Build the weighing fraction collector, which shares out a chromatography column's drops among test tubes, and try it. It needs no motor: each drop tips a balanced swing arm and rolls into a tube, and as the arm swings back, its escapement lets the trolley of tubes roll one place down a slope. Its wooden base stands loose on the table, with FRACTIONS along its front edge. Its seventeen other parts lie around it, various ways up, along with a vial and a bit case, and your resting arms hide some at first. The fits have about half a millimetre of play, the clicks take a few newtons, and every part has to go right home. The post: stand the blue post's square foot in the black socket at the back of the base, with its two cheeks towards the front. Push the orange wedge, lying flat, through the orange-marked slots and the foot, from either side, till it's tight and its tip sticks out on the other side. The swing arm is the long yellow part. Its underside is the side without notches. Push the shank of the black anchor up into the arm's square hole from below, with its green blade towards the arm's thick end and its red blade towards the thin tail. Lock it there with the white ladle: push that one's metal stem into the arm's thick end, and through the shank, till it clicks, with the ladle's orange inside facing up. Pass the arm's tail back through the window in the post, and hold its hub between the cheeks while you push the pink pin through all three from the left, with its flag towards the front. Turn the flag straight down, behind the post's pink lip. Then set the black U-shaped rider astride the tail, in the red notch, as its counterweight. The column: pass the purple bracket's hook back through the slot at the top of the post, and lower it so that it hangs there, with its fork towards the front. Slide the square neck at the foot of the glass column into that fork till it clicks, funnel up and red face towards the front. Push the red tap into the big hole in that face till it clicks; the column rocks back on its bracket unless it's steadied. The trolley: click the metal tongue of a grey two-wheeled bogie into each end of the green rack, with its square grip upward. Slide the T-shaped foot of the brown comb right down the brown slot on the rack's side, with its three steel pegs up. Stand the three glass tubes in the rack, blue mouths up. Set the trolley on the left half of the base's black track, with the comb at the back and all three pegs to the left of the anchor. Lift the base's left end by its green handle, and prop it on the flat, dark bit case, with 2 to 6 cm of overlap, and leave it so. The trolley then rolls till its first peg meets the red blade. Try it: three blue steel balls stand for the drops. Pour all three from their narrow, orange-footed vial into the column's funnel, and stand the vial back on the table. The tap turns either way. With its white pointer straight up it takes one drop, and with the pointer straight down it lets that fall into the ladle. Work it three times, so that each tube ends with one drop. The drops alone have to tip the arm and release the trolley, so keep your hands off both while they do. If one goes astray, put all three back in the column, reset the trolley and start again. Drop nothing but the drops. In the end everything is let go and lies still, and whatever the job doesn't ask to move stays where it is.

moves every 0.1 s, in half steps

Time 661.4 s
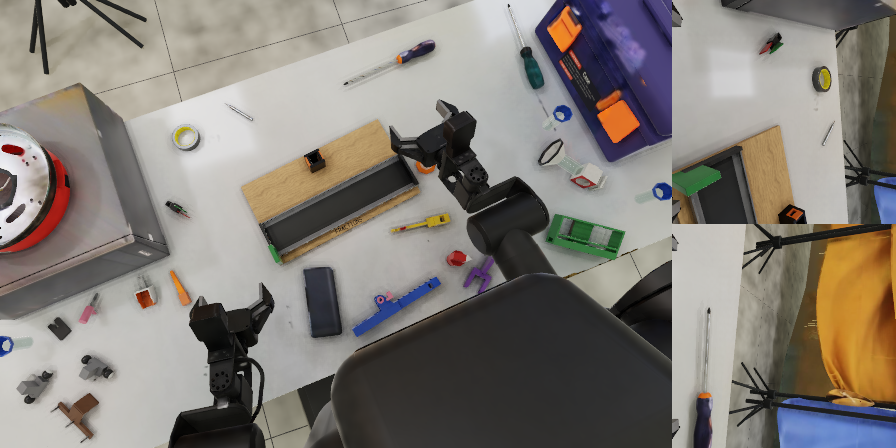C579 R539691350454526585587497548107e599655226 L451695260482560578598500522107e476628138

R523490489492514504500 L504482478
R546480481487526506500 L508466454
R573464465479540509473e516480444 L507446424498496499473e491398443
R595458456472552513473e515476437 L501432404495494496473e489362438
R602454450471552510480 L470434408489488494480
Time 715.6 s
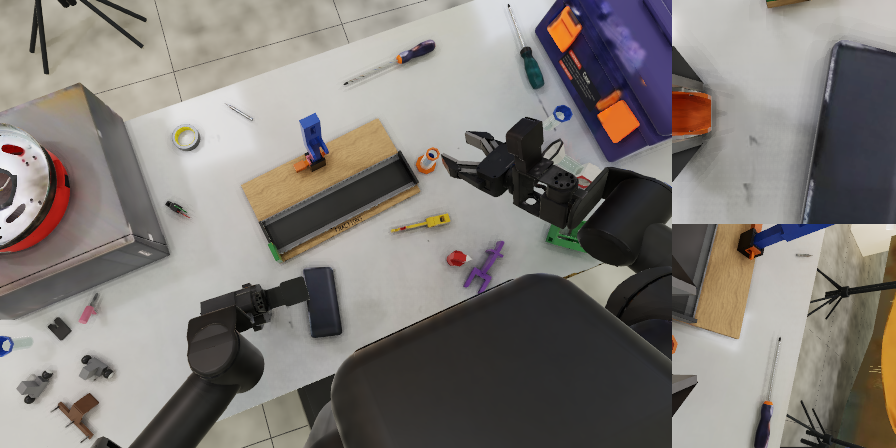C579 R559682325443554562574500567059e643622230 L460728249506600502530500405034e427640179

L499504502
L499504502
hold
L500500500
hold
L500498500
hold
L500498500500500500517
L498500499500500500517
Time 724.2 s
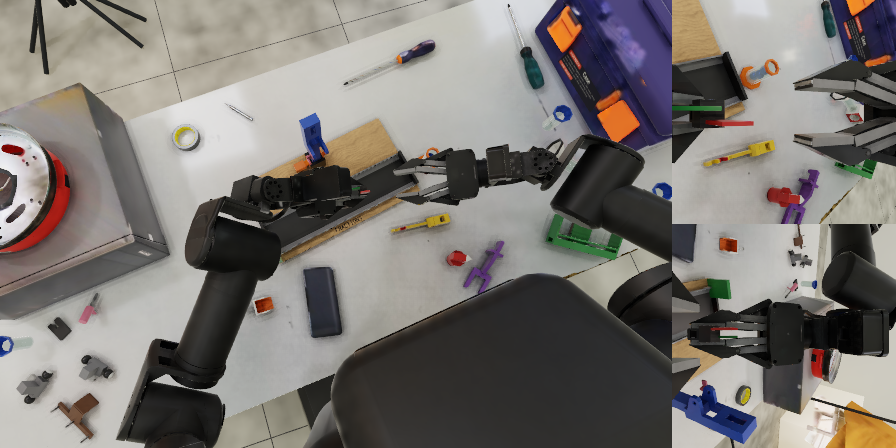C579 R528667301405532496490482598034e642624251 L512682302573565519511517402013e445654210

hold
hold
hold
R489504500
R478508501
R467512498
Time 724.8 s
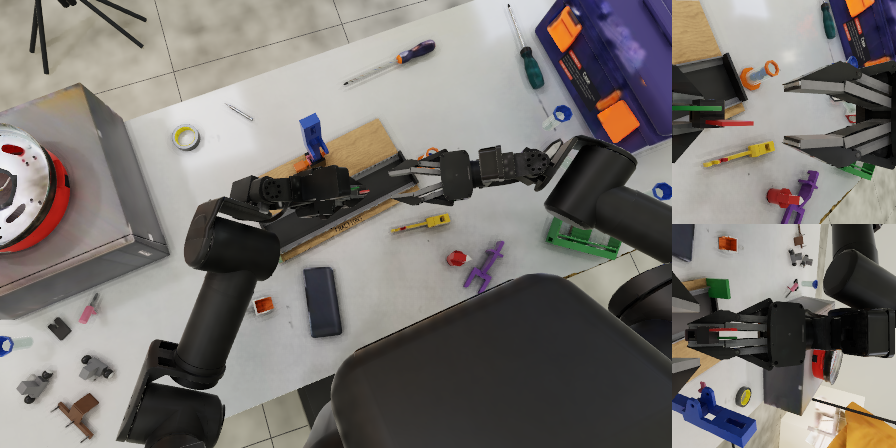C579 R526669301405532496490483598034e641626251 L512682302574565519511517402013e445654210

R462514499499498502500
R462510499
R468508501
R473506499
R483504500
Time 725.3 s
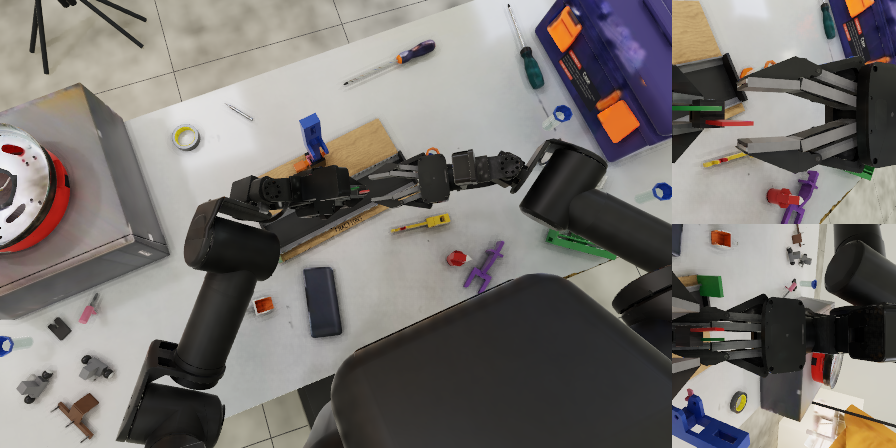C579 R518671301405531495489483598034e635633252 L512682302574565519511517402013e445654210

R487502501
R487504501
R485504499
R485504499
R491502501
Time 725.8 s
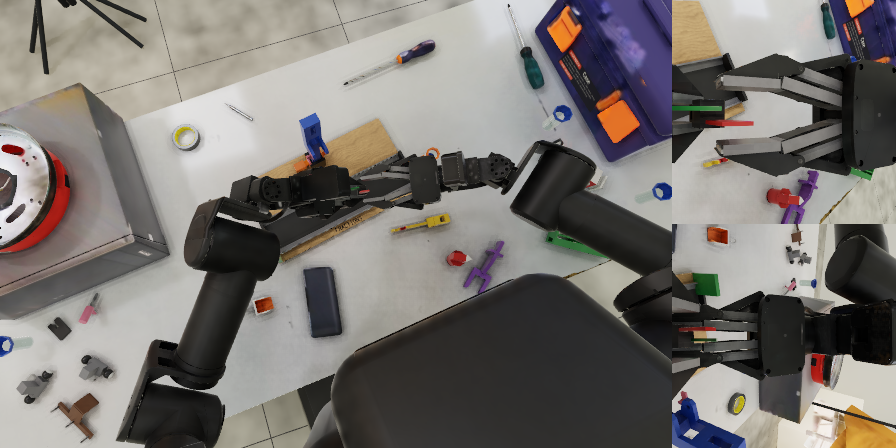C579 R514672300405531495489483598034e633635252 L512682302574565519511517402013e445654210

R493502502
R493504502
R494502500502500501466
R498500499502500501466
R500498500500500500479
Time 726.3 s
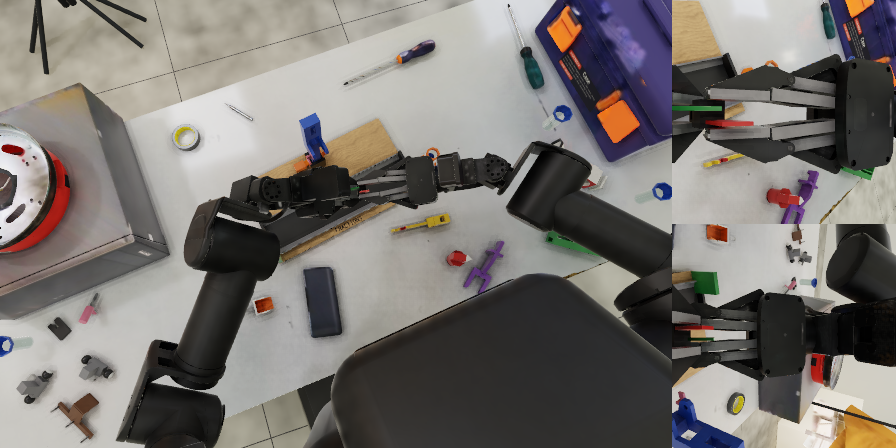C579 R513673301405531495489483598018e632636252 L512682302574565519511517402013e445654210

R500498500500500500483
R500498500500500500483
R500498500500500500483
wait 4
L502500501500500500514
L502500501500500500513
L500500500500500500511
hold
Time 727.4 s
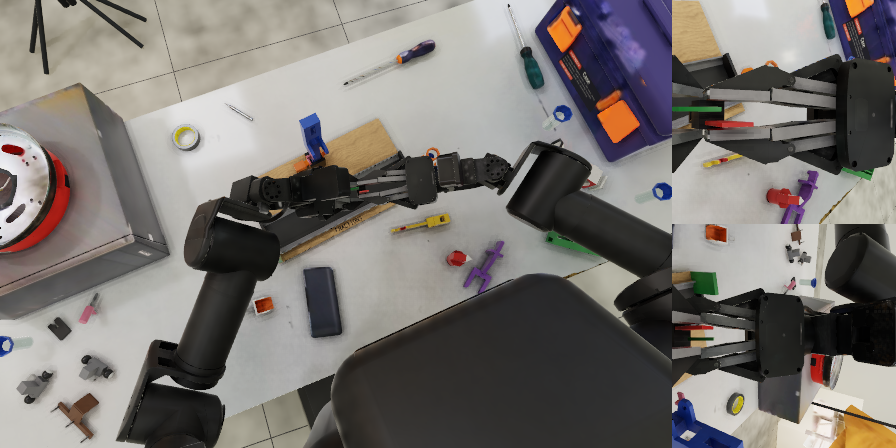C579 R513673300405531495489483598018e633636252 L512682302574565520511517402024e445654210

hold
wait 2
R526500503
R552498509
R587504513
R608502514
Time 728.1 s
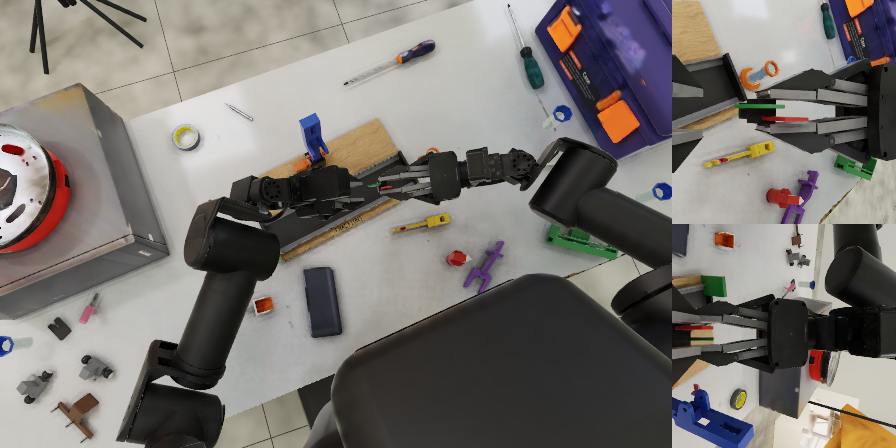C579 R525671302405530494489482598018e638629251 L512682302574565520511517402024e445654210

R618506516 L491492497
R619506514 L481482495
R619506514 L467474492
R619506514 L459468489
R610506513 L465476485498498499500
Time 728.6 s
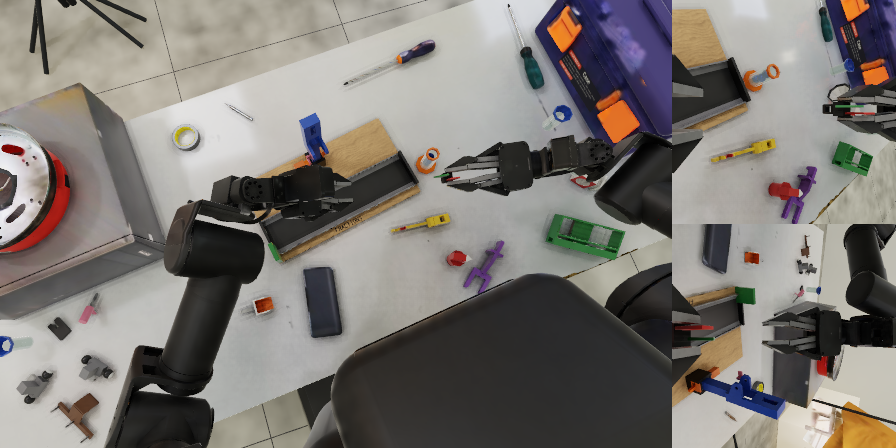C579 R555670306405530494488482598018e647616248 L506676300574565520511517402024e442653208

R600506513 L475488480495496496500
R573504510 L525534477493496491514
R552504509 L567574480492494488514
R526502503 L594594477488494487509
R508502501 L593592479488494487500
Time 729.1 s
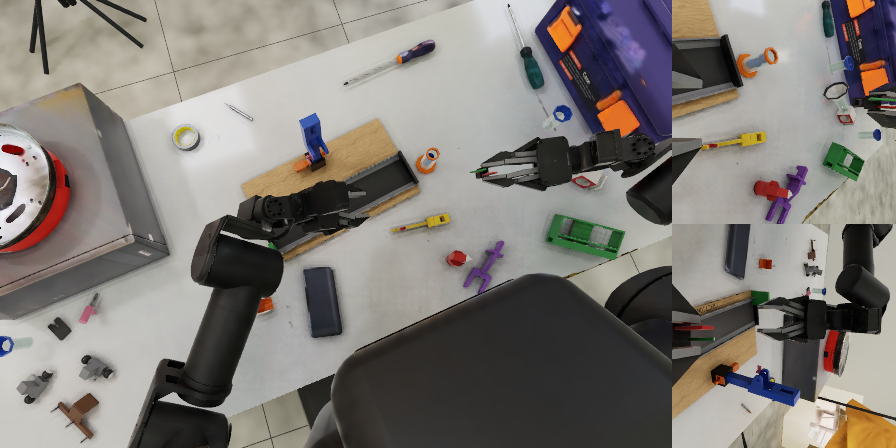C579 R568670308405531495489482598018e649613246 L517689297578559520518510402037e449656203

L592592481490496488500
L590592482489496490500
L583584482490496492500
L576576483492496493500
L555558488494496493500e516502519
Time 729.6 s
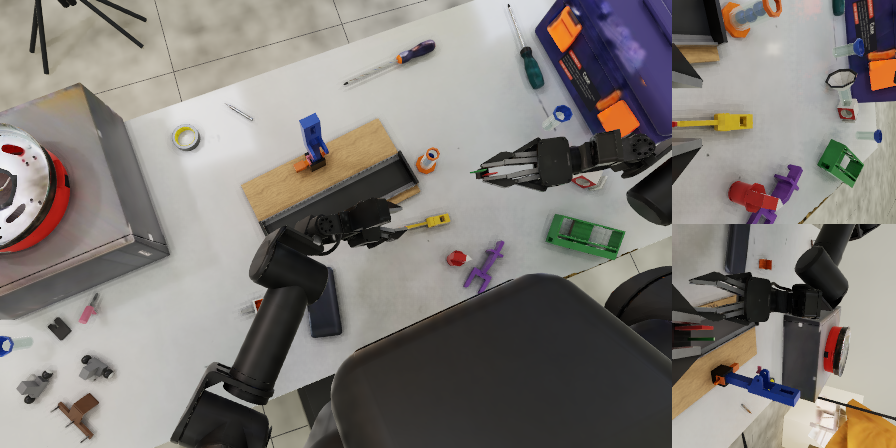C579 R568670307405531495489483598018e649613246 L536708294582554521523503403037e462660204

L540542489493498495500e501498520
L514522497
L504506500
hold
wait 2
L514508503
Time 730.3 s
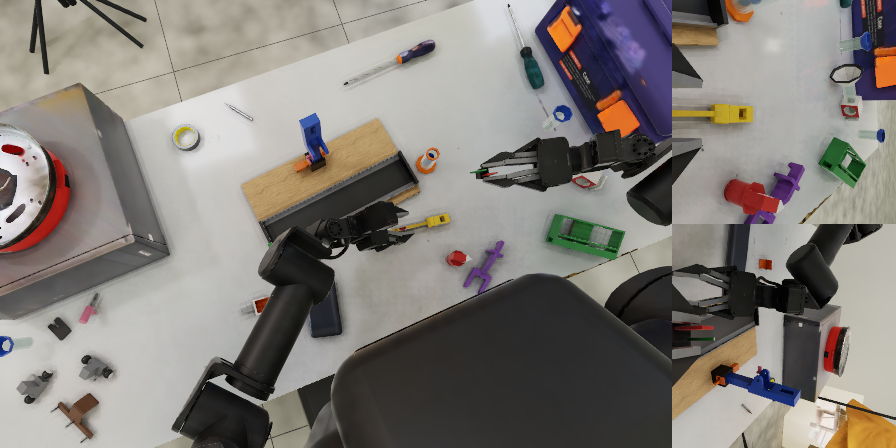C579 R568670307405531495489483598018e649613246 L542714293583553520524500403037e462659207

L526516505
L537524505500502500500
L541530509e511496538
L541528509e510494542
L534524506
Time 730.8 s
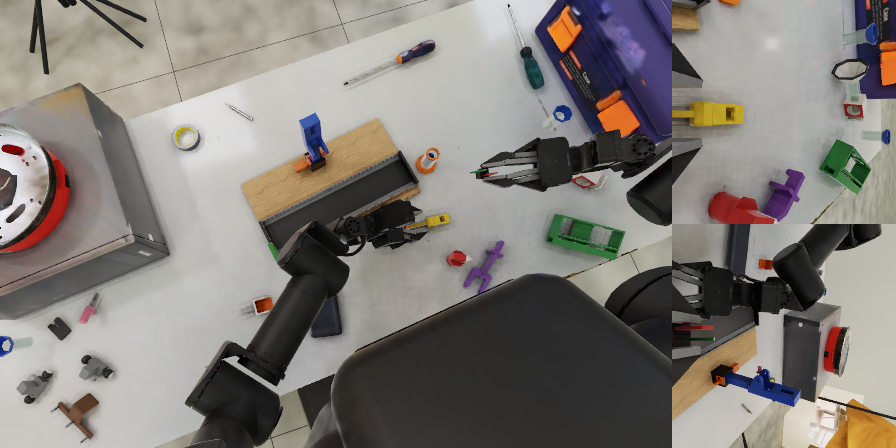C579 R568670307405531495489483598018e649613246 L551720295583553519523500403037e466659214

L528518504
L519514505
L515512506e497494525
L514510503e492492527
L508510501
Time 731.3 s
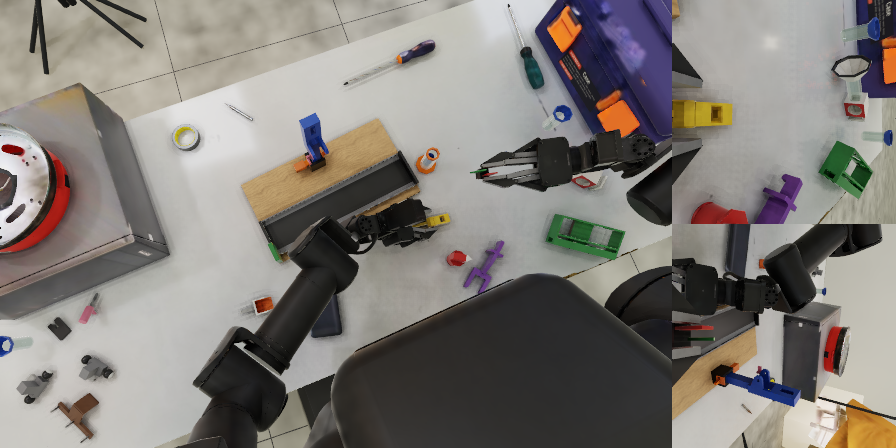C579 R568670307405531495489483598018e649613246 L556723296583553519523499403037e468658219

L508510501
L512506502
L508504501
L506506502e492494521
L508508503e491492524
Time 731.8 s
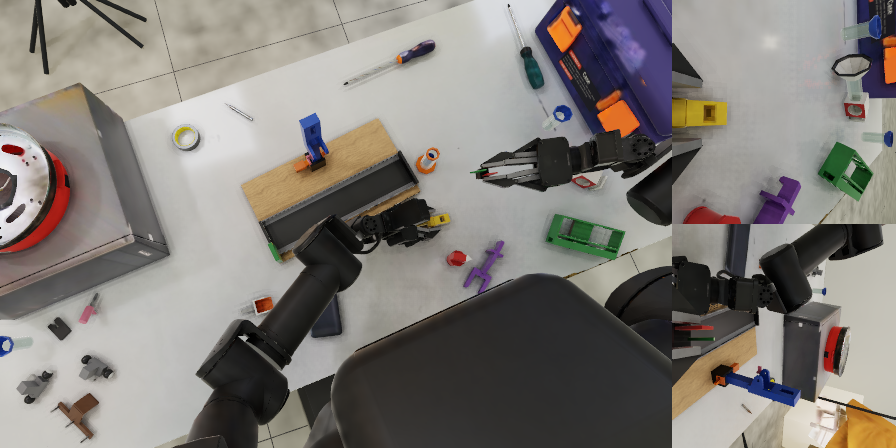C579 R568670307405531495489483598018e649613246 L558724296583552520523499403037e469657222

L502508501501504503463
L501504498502502501463
L500500500500500500475
L501500498500500500479
L501500498500500500479
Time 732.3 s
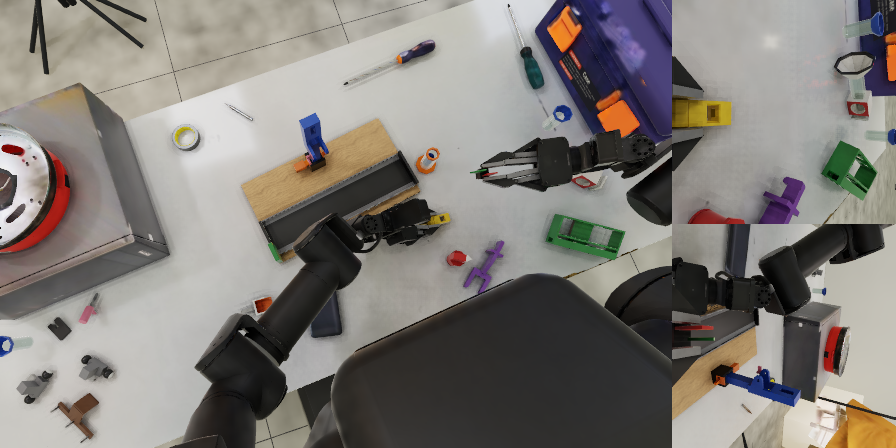C579 R568670307405531495489483598018e649613246 L559724297583553519522500403022e468657223

L501500498500500500479
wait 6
L500488500
L500474500
L470454483487488500490
L440442465476476502490
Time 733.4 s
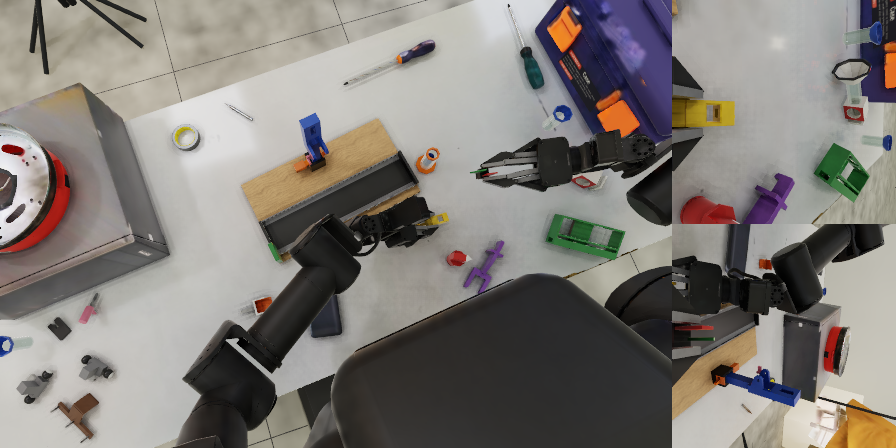C579 R568670307405531495489483598018e649613246 L554719294581555520529494404022e463657217

L412450449467468503490e423500419
L404458441461462503490e435496416
L395474438459460506490
L397476439460458504490
L392482439458456504490
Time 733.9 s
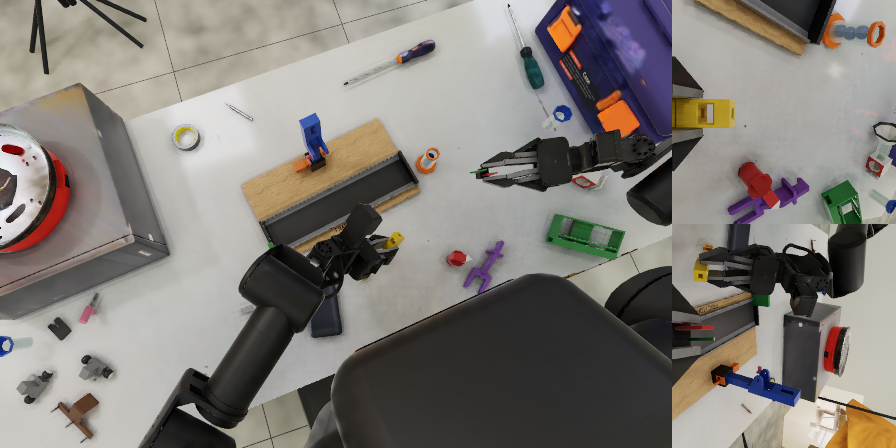C579 R568670307405531495489483598018e649613246 L531712280571566524557466425022e450657198

L390484440458456504490
L390486440460456504490
L389490442459456506490
L411492452467464503490
L430492466474470501490
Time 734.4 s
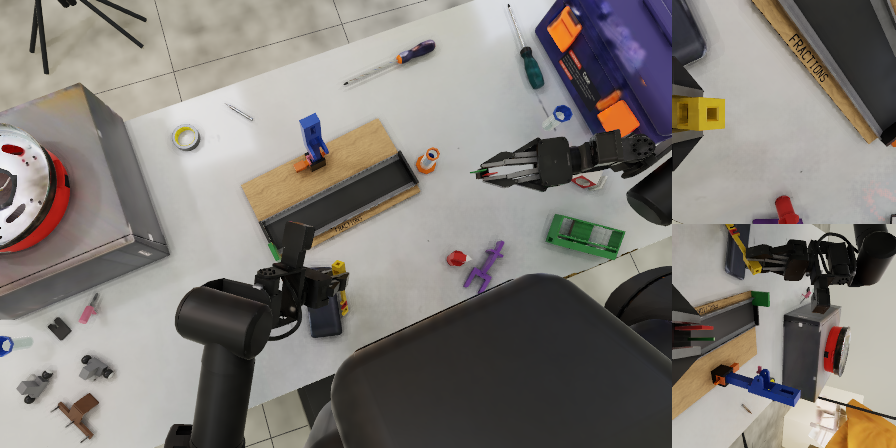C579 R568670307405531495489483598018e649613246 L503709263558579521581449470022e455656181

L446496474480478501490
L451498484484482503490
L445500476482480504490
L435502474479478505490
L430502466475474504490e462480486
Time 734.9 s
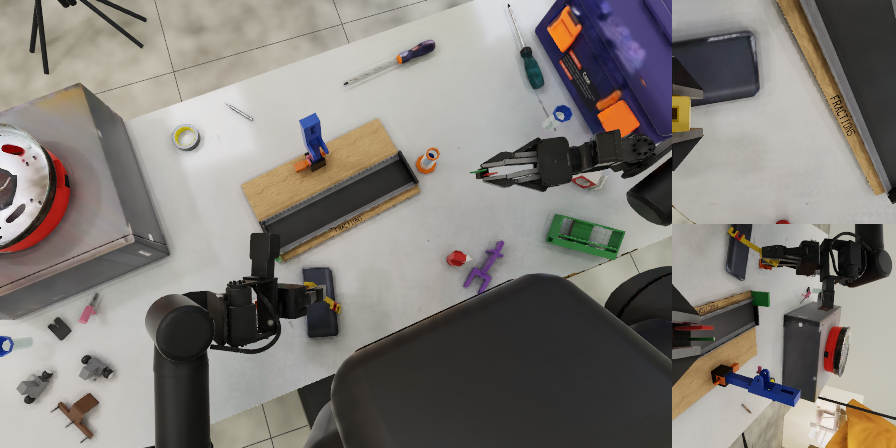C579 R568670307405531495489483598018e649613246 L490708255553583516585447495022e447652178

L425504462471472504490e458476480
L409506452466466507490
L399504444461462507490
L390506434457458508490e406420459
L387506431455458507490e411412463
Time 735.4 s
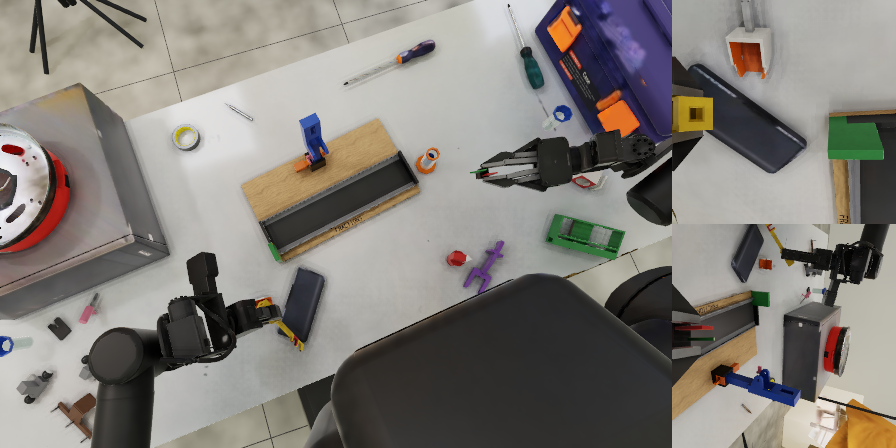C579 R568670307405531495489483598018e649613246 L466707242546589504581457540022e431639170

L387508424453460506490
L390508430455458507490
L389512431455458507490
L389514431455458507490
L397520439461460507490
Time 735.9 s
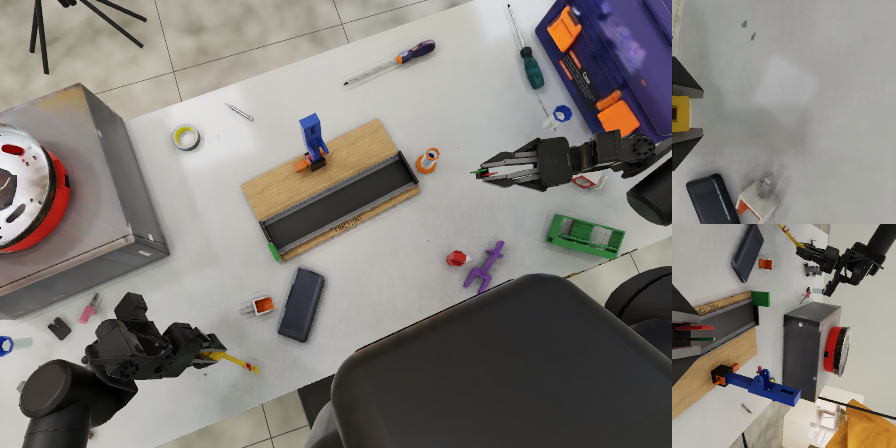C579 R568670307405531495489483598018e649613246 L438710224544588484559485579022e419624166

L409526445466464507490e465460515
L441530463475476504490e475478521
L463532478484488503490
L487518495496494500490
L495506502
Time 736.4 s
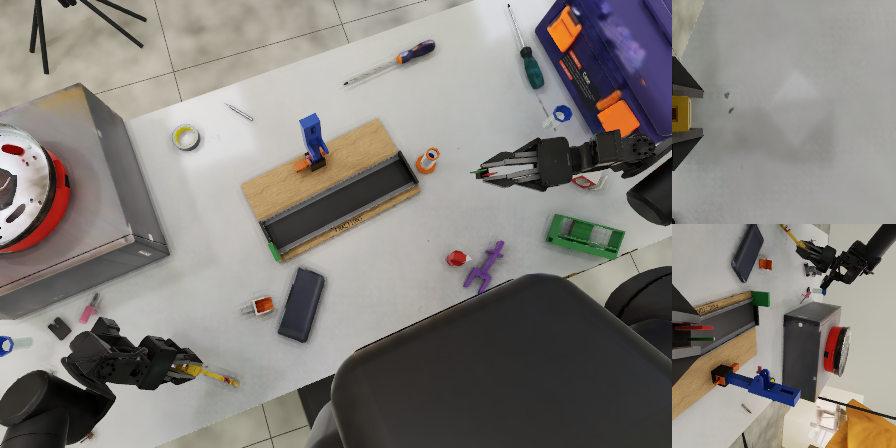C579 R568670307405531495489483598018e649613246 L427716217544586477546500589022e415620169

hold
hold
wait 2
L499504502
L499510502
L502510501
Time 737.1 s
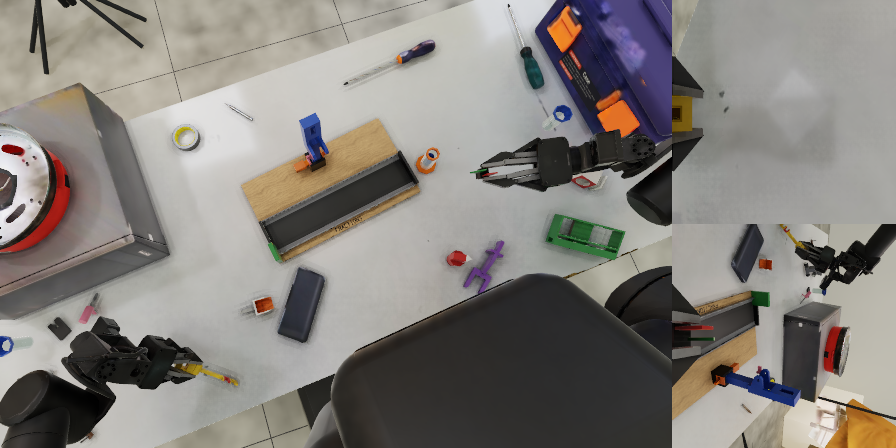C579 R568670307405531495489483598018e649613246 L427717217544587477546500589022e415621170

L502510501
L499512502
L501510503e494500511
L502506501e493496508
L498504499
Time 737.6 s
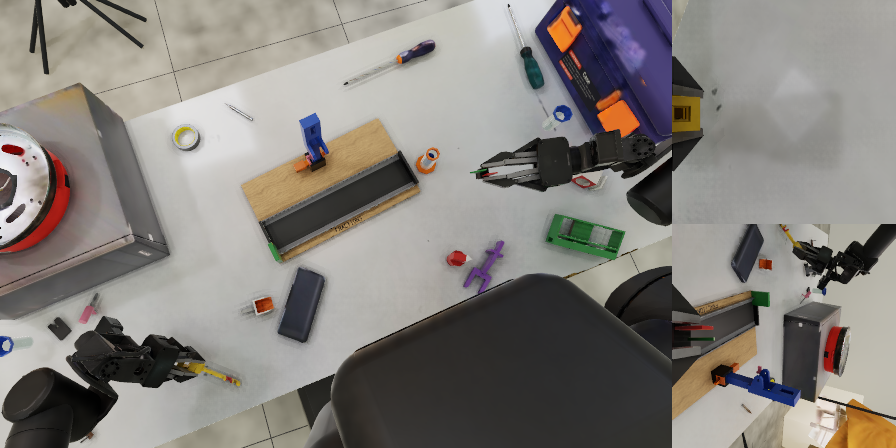C579 R568670307405531495489483598018e649613246 L427719218545587478546499589022e415622171

L500504500
L500506500
hold
hold
hold
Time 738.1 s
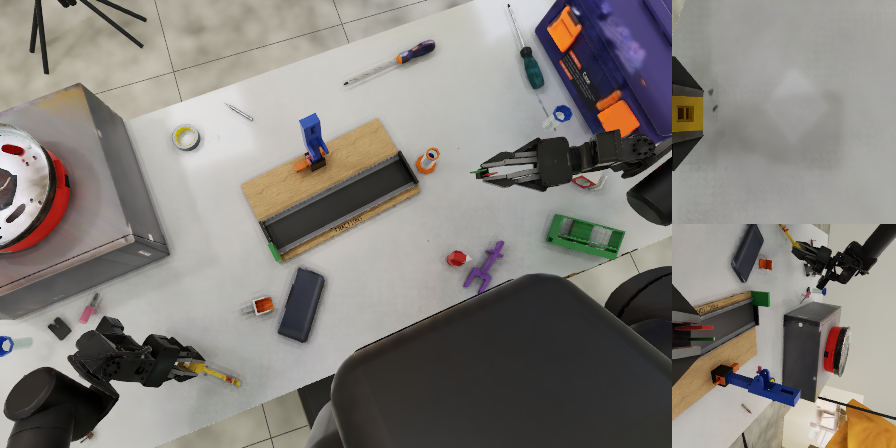C579 R568670307405531495489483598018e649613246 L427720218544587477546500589022e415623171

hold
L500500500498500499517
L500500500498500499517
L500500500500500500514
hold
hold
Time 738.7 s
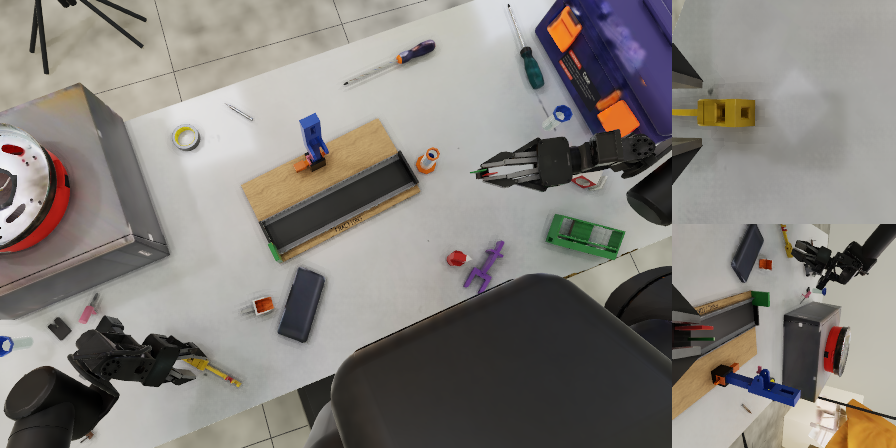C579 R568670307405531495489483598018e649613246 L427720218545586477546500589037e415623171

hold
hold
L495488502
L489476507
L477464511
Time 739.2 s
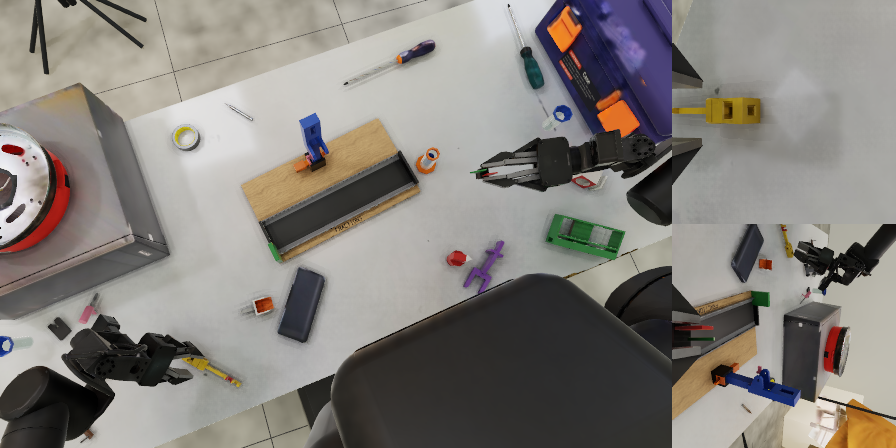C579 R568670307405531495489483598018e649613246 L426716219545586477546499589037e414620171

L474456512
L469440514502500505500
L465428513505500510500
L479436505508502518500e480414473
L498452495510502525500e519464437
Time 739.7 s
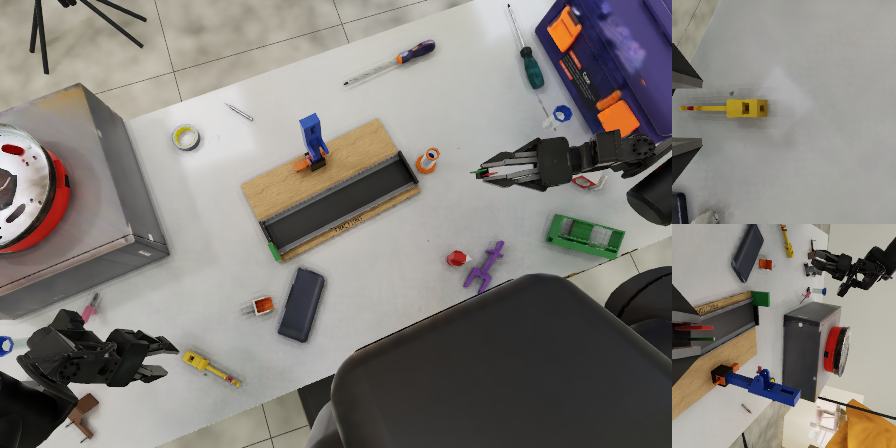C579 R568670307405531495489483598018e649613246 L419701222536592482546499589037e411607166

L525468479516502538500
L539474476527498548500
L551480478530498547500
L553490479528498546500e630506403
L554498480523498541500e622494423
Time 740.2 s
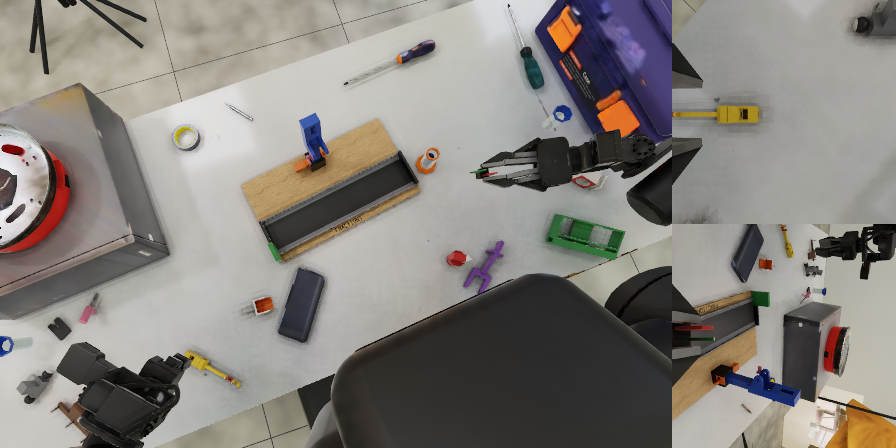C579 R568670307405531495489483598018e649613246 L426698218495600502547500588037e437612140

L556502476520500533500
L551508478517500528500
L551510478516498527500
L548510479514498524500
L551512478515498523500
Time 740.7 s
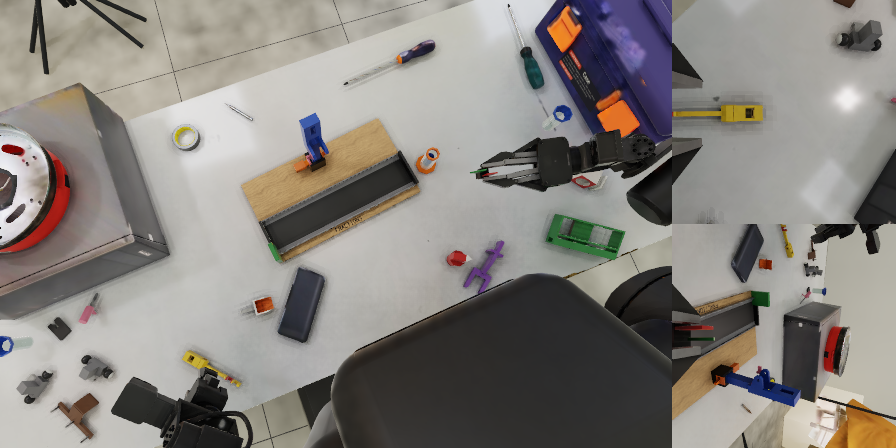C579 R568670307405531495489483598018e649613246 L436699213465592518547500588037e467609128

L549512477516498527500
L554516475516496527500e562472495
L557522472517498530500e549486501
L560526471519500535500
L555528471519498535500
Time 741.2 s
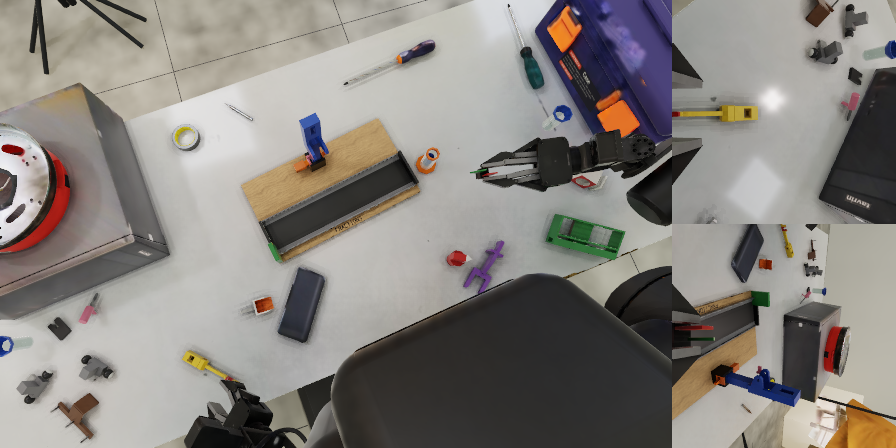C579 R568670307405531495489483598018e649613246 L446701207435567535547500588037e489606129

L548528479521498535500e541556528
L533530486522498540500e520582537
L526536493521502542500
L498540506518500537500
L468542516516498532500e479606563
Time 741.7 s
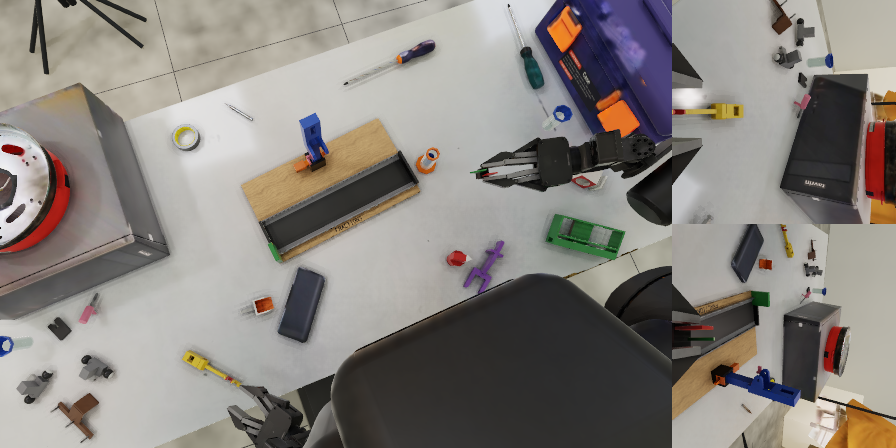C579 R568670307405531495489483598018e649613246 L451708205416533544546500589037e497624140

L455528524510498519500e451578540
L460520528504502506500
L479508516
L495504507e486510503
Le489506502
